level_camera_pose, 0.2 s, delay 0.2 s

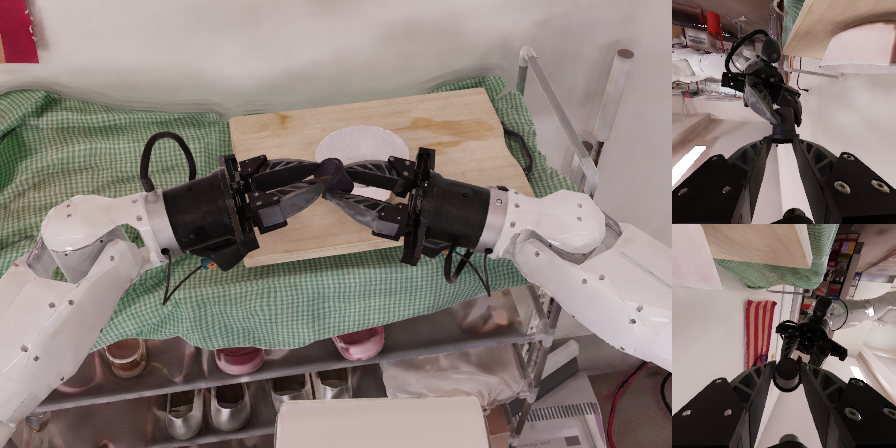R 2 639 636, -97 -20 15, -18 13 -97, 28. L -28 618 633, 95 -17 27, -25 13 96, 29. Camera 1083, -1 74 67, 100 1 0
R501660409403480515482513403028 L493655408595483527475513596029

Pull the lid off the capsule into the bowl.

R500660409403480515482513403046 L493655408595483527475513596000
